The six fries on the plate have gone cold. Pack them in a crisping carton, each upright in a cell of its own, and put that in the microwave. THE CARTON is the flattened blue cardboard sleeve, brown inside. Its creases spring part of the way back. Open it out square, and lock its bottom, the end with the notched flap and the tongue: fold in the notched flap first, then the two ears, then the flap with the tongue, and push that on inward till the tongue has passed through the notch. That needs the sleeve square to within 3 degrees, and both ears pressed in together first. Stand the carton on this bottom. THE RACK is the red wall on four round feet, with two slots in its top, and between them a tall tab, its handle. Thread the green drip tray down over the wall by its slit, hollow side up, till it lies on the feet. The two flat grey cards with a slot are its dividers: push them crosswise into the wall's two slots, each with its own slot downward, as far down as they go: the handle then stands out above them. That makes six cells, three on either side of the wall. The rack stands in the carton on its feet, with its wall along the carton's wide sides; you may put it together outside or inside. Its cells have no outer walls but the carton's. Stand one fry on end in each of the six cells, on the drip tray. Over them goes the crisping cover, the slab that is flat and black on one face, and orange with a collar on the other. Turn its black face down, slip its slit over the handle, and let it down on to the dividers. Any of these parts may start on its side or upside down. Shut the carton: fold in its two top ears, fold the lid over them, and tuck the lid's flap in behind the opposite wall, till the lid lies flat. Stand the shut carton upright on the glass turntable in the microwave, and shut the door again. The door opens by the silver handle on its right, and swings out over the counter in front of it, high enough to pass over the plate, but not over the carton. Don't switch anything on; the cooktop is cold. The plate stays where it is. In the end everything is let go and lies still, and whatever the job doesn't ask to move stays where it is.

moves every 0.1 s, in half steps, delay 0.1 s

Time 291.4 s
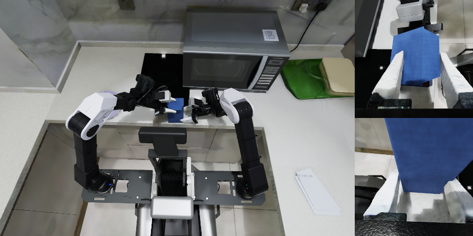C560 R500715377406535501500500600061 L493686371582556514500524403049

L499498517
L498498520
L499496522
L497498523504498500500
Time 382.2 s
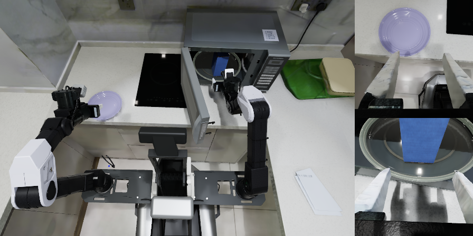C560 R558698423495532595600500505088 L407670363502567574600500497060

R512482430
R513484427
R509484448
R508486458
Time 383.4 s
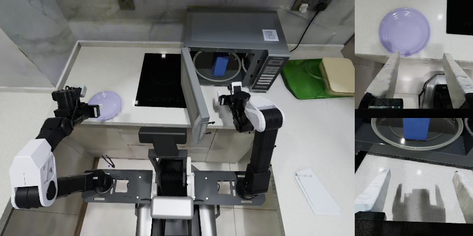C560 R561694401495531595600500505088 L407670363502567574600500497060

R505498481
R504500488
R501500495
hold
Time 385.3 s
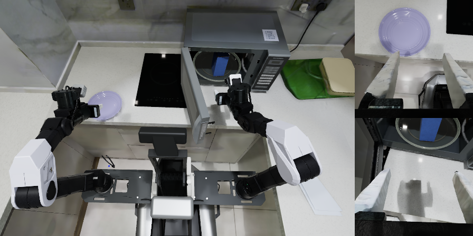C560 R551666380495544589600498507088 L407670363502567574600500497060

R436404420495492503500
R441428428494490501500
R446446437494490501500
R452460440492494502500
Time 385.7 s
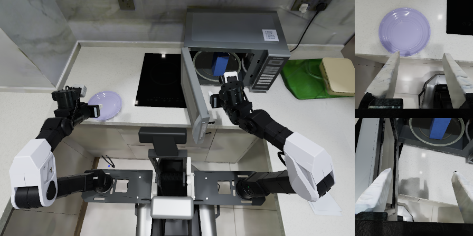C560 R541650366493549587600498510085 L407670363502567574600500497060

R465472460496494500500
R462482460496494500500
R459490447493496500500
R447490438490492499500
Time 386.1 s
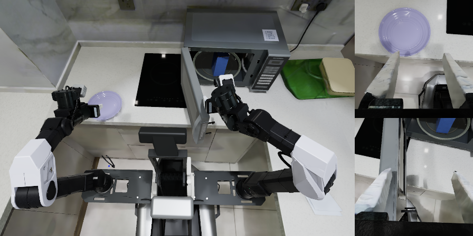C560 R534645355491554584599500511085 L407670363502567574600500497060

R462494460493494500500
R461510463493494497500
R461526454492496498500
R453532444491492496500
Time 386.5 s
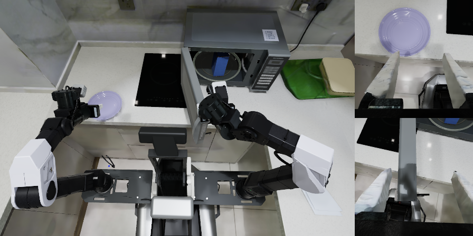C560 R527645346489558581599500513085 L407670363502567574600500497060

R467542464493494497500
R481552483
R494558494
R501554497
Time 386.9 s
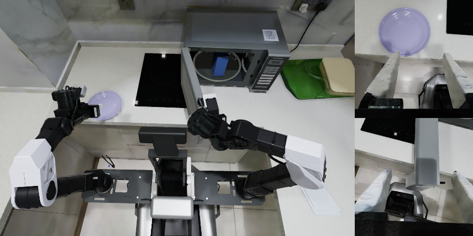C560 R522654340487561578599500516085 L407670363502567574600500497060

R516542500500496500500
R530536503500492500500
R556516511501488502500
R573502517501482502500
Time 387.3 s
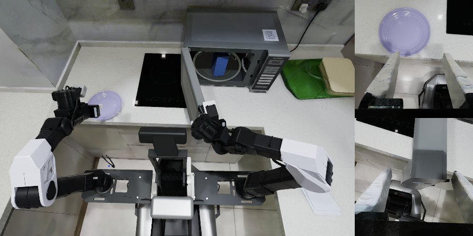C560 R524663340483562576597498523085 L407670363502567574600500497060

R565490515503490505500
R571488518504494507500
R570492523503486505500
R567492523502496503500
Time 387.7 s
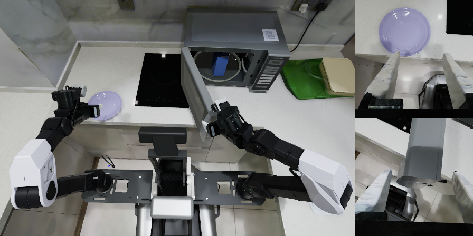C560 R534663343471563572592499538085 L407670363502567574600500497060

R570492528502496503500
R570496531501486502500
R567498530501498502500
R570500535500500500500
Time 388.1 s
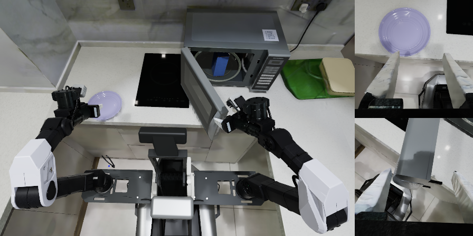C560 R545662347461561569587500549085 L407670363502567574600500497060

R567502539498486501500
R562504538497494502500
R566508544496498500500
R563506546496488500500
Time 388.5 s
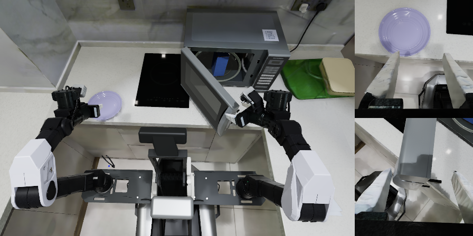C560 R555662353454560565581498559085 L407670363502567574600500497060

R555506542494492501500
R556510548494492501500
R557508552496484500500
R549510547492490502500
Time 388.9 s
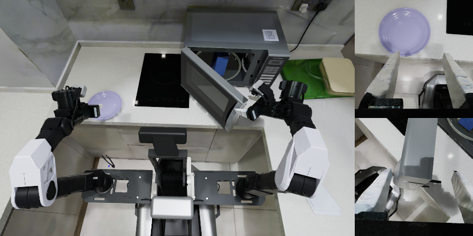C560 R564661359447560560573497568085 L407670363502567574600500497060

R552514553492490502500
R552510555495482503500
R544512551493488504500
R538516545492494502500
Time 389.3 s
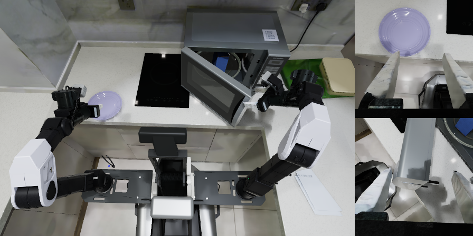C560 R572660366441561553565497576085 L407670363502567574600500497060

R531514537495492503500
R529494510
R529484483497504502500
R537466469498506501500
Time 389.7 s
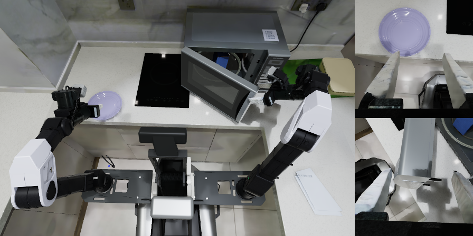C560 R578661372438561548561499579085 L407670363502567574600500497060

R543454463
R531468482
R516492500
R504502502
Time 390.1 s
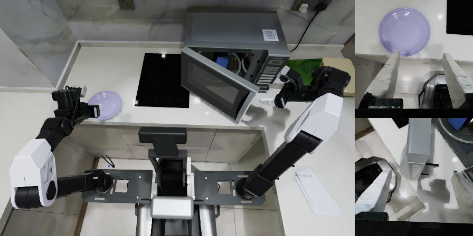C560 R584654366439561550563499578085 L407670363502567574600500497060

hold
hold
hold
R492500484503516501485
R483498464505532501485
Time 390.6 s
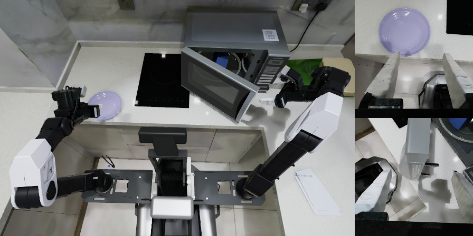C560 R585655366439561551565500576082 L407670363502567574600500497060

R470494450510536497477
R470488453515536494484
R468494458515536494478
R467500464513536495485
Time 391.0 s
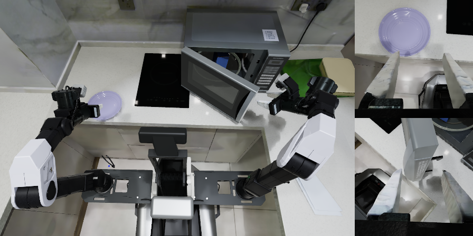C560 R582657361455559567583500556052 L407670363502567574600500497060

R465502469513534495478
R465504472513534495484
R465508477514534496478
R463510480514532496484
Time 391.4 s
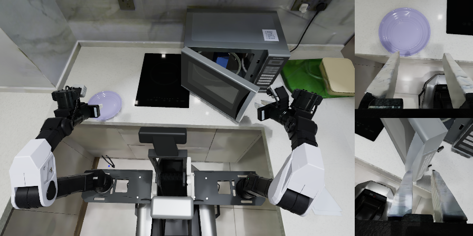C560 R578659357478556580596496529024 L407670363502567574600500497060

R463514485512530497485
R461518489512528500492
R461524493510528501493
R459528497509528499500
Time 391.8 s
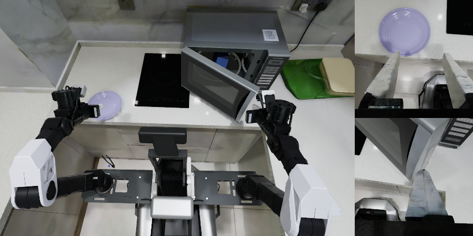C560 R575663356503550587600494500001 L407670363502567574600500497060

R457532502506528499500
R455540506504526500500
R459546513502528499500
R461552516501530497500
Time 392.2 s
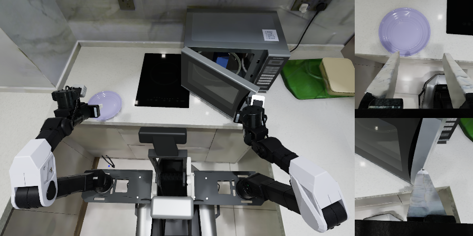C560 R571666356523543587597496476000 L407670363502567574600500497060

R461554521501530497500
R463556524500530496500
R465558530500532496500
R467562534500534496500
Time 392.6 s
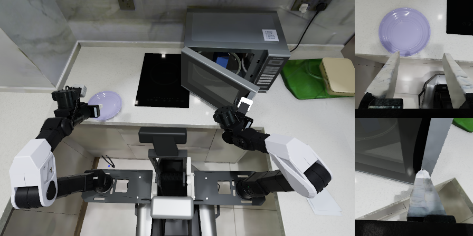C560 R565675359546539579586501449000 L407670363502567574600500497060

R479562547498528492500
R492560561495520491500
R500542542498512497500
R524522539499500498500
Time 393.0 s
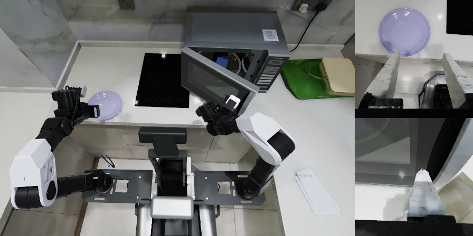C560 R561684368560538571577500436000 L407670363502567574600500497060

R543506549500490500500
R542502528
R545498529504496502500
R546500545502486499500
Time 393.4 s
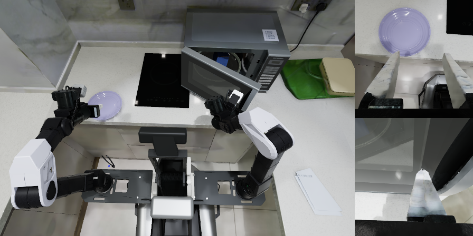C560 R566685375557538573579500439000 L407670363502567574600500497060

R543500530503494501500
R543502533501492502500
R540504548500480500500
R540502532503492501500
